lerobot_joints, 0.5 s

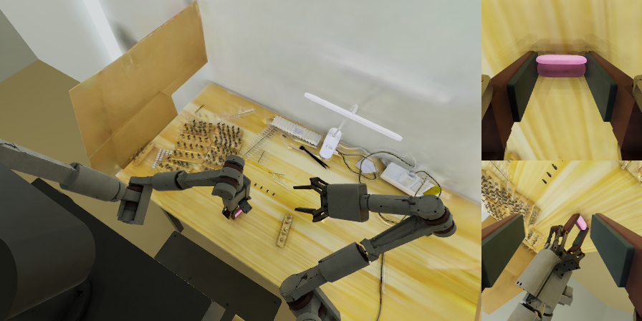R joints 130 -104 -62 -99 26 140 53, 420 -157 166, 0 70 -71, -72 -49 -49, 54. L joints -109 -107 157 -101 -13 122 30, 342 3 20, 1 -1 -100, -97 26 -1, 38. Camera 78 -165 853, 45 27 -85, 51 -86 0
{"right_j1.pos": 129.9, "right_j2.pos": -103.8, "right_j3.pos": -62.3, "right_j4.pos": -98.8, "right_j5.pos": 25.7, "right_j6.pos": 139.5, "right_j7.pos": 52.6, "right_grip.pos": 69, "left_j1.pos": -108.9, "left_j2.pos": -107.1, "left_j3.pos": 156.8, "left_j4.pos": -100.6, "left_j5.pos": -12.9, "left_j6.pos": 122.3, "left_j7.pos": 30.0, "left_grip.pos": 49}

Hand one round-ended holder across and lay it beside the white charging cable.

{"right_j1.pos": 129.9, "right_j2.pos": -103.8, "right_j3.pos": -62.3, "right_j4.pos": -98.8, "right_j5.pos": 25.7, "right_j6.pos": 139.5, "right_j7.pos": 52.6, "right_grip.pos": 71, "left_j1.pos": -108.9, "left_j2.pos": -107.1, "left_j3.pos": 156.8, "left_j4.pos": -100.6, "left_j5.pos": -12.9, "left_j6.pos": 122.3, "left_j7.pos": 30.0, "left_grip.pos": 64}
